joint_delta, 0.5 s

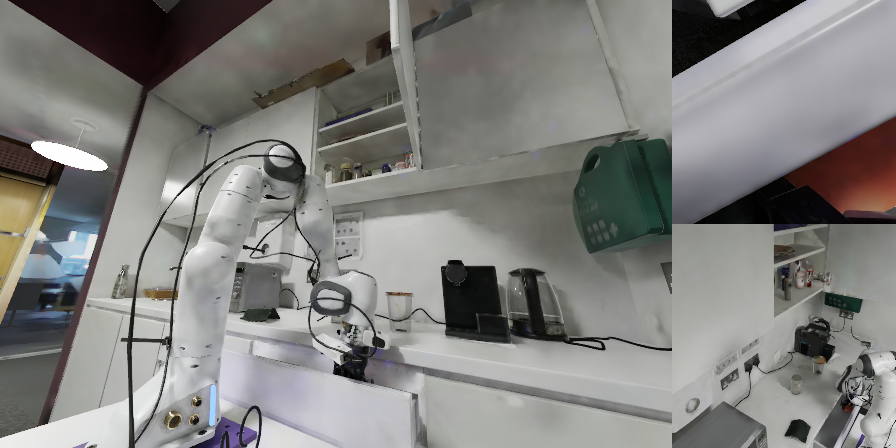R joints -33 13 -13 -155 23 160 -40, 247 -273 247, -1 11 -99, 47 88 9, 76. Camera -363 -576 545, 83 49 26, 50 -87 4

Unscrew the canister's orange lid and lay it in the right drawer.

R459560547520565551450511
